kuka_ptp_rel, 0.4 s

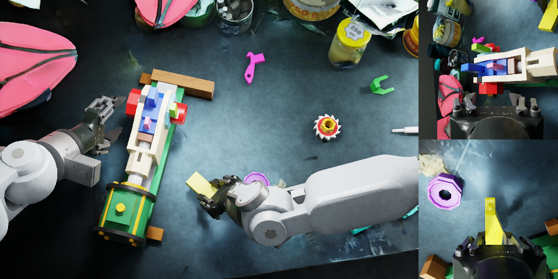R joints -5 50 -79 118 -83 18 -52, 371 -26 45, 42 29 -86, -56 83 1, 32. L joints -6 -28 71 -106 1 9 22, 534 105 159, 49 -53 -69, -64 32 -70, 66. Camera 91 33 1278, 30 -7 -95, -23 -97 0

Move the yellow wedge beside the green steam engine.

R: PTP_REL {A1 -1.46, A2 0.58, A3 -0.67, A4 -2.04, A5 -1.98, A6 -0.94, A7 1.32}
R: GRIP(0.4)
L: GRIP(66.0)
